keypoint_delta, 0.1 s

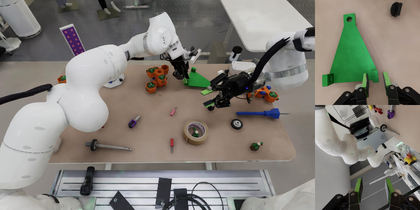R 172 509 371, -93 14 -34, 28 87 -40, 48. L 139 655 608, 43 87 -23, -46 -1 -89, 32. Camera 721, -2 83 56, 100 2 0

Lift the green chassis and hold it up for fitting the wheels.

R500500500499496502501504498 L502506499498500496502500504
